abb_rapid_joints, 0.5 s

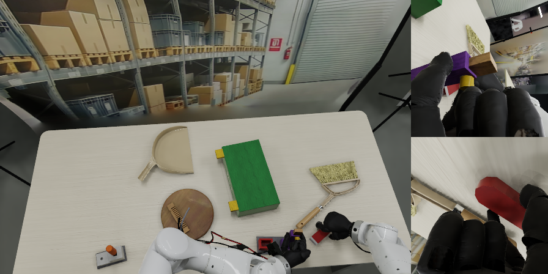R joints -84 -24 55 -62 -91 -37 -45, 351 -449 14, -16 24 -96, -83 -56 0, 46, tips 3 -108 208, 10 -166 201, -3 -123 128, 10 -123 116, 29 -121 107. L joints 30 -98 28 -87 109 -4 -36, 309 -281 139, 80 -10 -58, -10 -99 4, 31, tips -3 125 221, -6 163 205, -14 122 126, 0 125 114, 14 123 106. Camera 61 51 1369, 49 -2 -87, -7 -100 -1
T_ROB_R: MoveAbsJ [-84.1,-24.3,54.7,-62.2,-90.8,-37.5,-44.9], vmax, fine, tool0;
T_ROB_R: g_MoveTo 45.6;
T_ROB_R: Set_thumb [3.0,-107.6,207.7];
T_ROB_R: Set_index [10.0,-165.7,201.4];
T_ROB_R: Set_middle [-3.3,-123.0,127.8];
T_ROB_R: Set_ring [9.8,-123.1,116.3];
T_ROB_R: Set_little [29.3,-120.9,107.2];
T_ROB_L: MoveAbsJ [29.7,-98.0,27.5,-86.5,109.1,-4.0,-36.2], vmax, fine, tool0;
T_ROB_L: g_MoveTo 30.9;
T_ROB_L: Set_thumb [-3.1,124.6,220.7];
T_ROB_L: Set_index [-5.9,163.2,204.6];
T_ROB_L: Set_middle [-13.9,122.4,125.7];
T_ROB_L: Set_ring [-0.3,125.0,114.2];
T_ROB_L: Set_little [14.2,123.2,105.6];

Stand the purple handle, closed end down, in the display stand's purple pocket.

T_ROB_R: MoveAbsJ [-84.3,-24.3,54.7,-62.4,-90.6,-37.4,-45.0], vmax, fine, tool0;
T_ROB_R: g_MoveTo 47.7;
T_ROB_R: Set_thumb [3.6,-107.9,207.5];
T_ROB_R: Set_index [10.3,-165.1,201.2];
T_ROB_L: MoveAbsJ [32.3,-99.7,31.8,-83.8,113.5,-1.8,-39.2], vmax, fine, tool0;
T_ROB_L: g_MoveTo 0.0;
T_ROB_L: Set_index [-5.9,163.3,204.6];
